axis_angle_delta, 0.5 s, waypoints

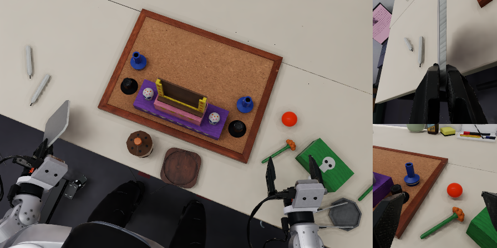R 309 -222 119, 89 40 -21, 41 -91 0, 81. L 147 297 77, 86 30 -41, -6 -75 -66, 6. Camera 147 -46 849, 21 8 -97, 37 -93 0

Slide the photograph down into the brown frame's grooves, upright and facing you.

right position: 0.0 0.0 0.0; gripper: 8.2
left position: 1.9 -3.6 2.9; rotation: -0.88 0.08 -0.48 35.7; gripper: 0.0
